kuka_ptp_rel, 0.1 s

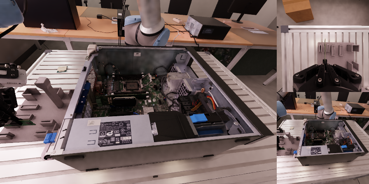R joints 40 -63 95 -121 -92 -138, 498 -392 72, -4 0 -100, -100 3 4, 3. Camera 689 -77 389, -67 13 -73, 12 99 7

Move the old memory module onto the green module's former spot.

PTP_REL {A1 0.03, A2 0.01, A3 -0.05, A4 0.04, A5 0.01, A6 0.03}
GRIP(0.0)
